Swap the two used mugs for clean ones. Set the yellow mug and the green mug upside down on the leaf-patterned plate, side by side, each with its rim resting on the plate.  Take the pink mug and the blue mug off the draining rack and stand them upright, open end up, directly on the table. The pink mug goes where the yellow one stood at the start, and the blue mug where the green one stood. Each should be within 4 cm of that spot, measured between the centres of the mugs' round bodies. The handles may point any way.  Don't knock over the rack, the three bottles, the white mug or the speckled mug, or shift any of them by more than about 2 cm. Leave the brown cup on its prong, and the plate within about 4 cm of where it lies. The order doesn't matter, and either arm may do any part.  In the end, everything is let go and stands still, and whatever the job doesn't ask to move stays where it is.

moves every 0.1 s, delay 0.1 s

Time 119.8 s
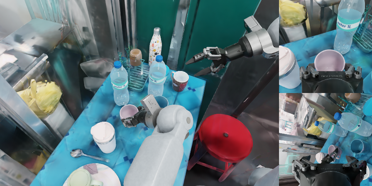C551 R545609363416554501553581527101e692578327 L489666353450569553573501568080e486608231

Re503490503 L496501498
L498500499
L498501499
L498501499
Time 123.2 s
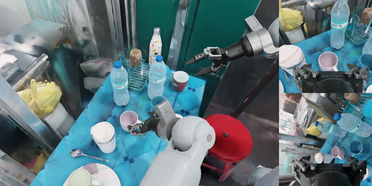C551 R546609363416555502553580528101e692576327 L500653339454568558580503560102e486611220

hold
hold
hold
hold
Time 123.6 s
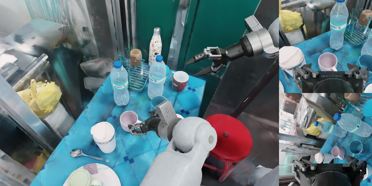C551 R546609363416555502553580528101e692576327 L500652339455567559581503559102e485610219

hold
hold
hold
hold
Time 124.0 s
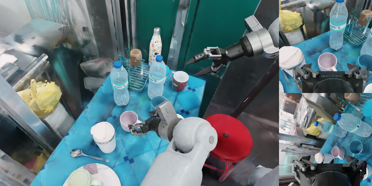C551 R546609363416555502553580528101e692576327 L500652339455567559581503559102e485610219

hold
hold
hold
hold
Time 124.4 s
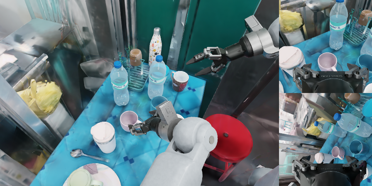C551 R546609363416555502553580528101e692576327 L500652339455567559581503559102e485610219

hold
hold
hold
hold
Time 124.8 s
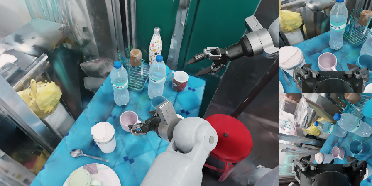C551 R546609363416555502553580528101e692576327 L500652339455567559581503559102e485610219

done
